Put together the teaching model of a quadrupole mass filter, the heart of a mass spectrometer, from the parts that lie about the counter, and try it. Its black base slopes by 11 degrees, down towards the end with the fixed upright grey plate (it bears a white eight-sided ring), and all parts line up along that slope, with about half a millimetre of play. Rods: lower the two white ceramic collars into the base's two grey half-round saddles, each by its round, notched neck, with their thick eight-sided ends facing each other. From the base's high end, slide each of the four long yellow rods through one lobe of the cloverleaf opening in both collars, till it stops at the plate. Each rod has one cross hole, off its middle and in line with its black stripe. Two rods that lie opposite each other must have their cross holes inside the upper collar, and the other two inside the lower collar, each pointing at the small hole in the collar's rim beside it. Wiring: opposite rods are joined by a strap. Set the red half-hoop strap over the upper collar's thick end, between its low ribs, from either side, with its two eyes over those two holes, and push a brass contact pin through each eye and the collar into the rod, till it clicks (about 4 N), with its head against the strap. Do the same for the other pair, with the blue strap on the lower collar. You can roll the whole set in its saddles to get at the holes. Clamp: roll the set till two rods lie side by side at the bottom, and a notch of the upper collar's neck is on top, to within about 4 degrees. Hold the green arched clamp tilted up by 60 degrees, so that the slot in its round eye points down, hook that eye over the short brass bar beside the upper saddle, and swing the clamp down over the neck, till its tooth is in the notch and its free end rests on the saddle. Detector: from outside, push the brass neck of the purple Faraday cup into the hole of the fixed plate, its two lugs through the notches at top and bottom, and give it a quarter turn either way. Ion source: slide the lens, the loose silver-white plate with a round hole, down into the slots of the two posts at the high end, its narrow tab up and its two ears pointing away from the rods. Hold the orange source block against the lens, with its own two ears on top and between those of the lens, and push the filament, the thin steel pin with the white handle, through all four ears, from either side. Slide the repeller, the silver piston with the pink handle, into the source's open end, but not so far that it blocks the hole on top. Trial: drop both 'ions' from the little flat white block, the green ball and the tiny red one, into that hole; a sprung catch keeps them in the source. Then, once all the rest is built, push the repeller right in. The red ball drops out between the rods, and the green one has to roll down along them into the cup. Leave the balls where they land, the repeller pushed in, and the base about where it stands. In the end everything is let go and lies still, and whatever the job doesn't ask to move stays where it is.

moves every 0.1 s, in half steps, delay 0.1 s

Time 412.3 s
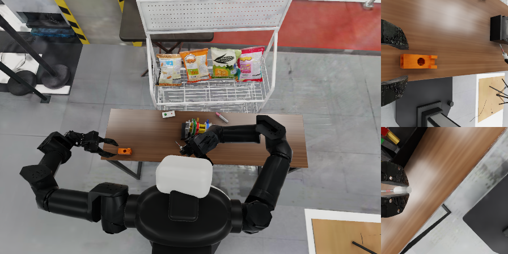C570 R488814331470594517423487437012e581716312 L396817331565576495493499400047e365720269

R500470498496534516490
R499470496496534516490
R499470494494534516490
R500470498494534516490
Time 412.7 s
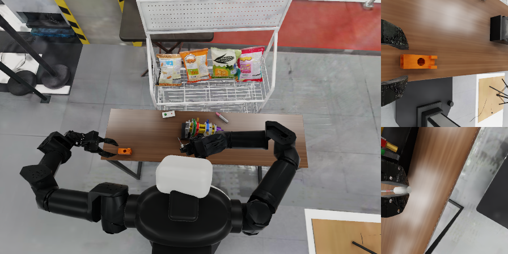C570 R488808332466591522412477459012e590720307 L396817331565576495493499400047e365720269

R500470498496534516490e529508476
R501468498496532516490e527506477
R503470495493530514490
R504472499495528514490
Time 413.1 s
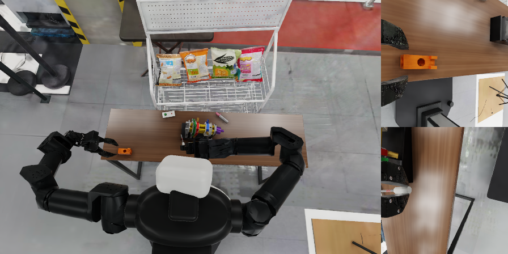C570 R489802332462588528408466483012e596722302 L396817332565576495494499400047e365720269

R500476500497520511490
R502482500498514507490
R502484501499512504490
R504486501500512506490
